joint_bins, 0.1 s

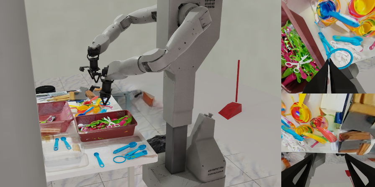R joints -62 -63 88 99 -140 -47 -60, 518 -318 191, 0 0 -100, 0 -100 0, 89. L joints 63 30 -97 -90 122 43 -54, 540 10 127, 13 -6 -99, -45 -89 -1, 4. Torso joints -182. Base. Head 9 54. Camera 1038 1841 884, -35 -87 -34, -93 38 0

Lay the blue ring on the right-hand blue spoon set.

128 128 128 128 128 128 128 255 128 122 128 129 129 128 127 0 128 128 128 128 128 128
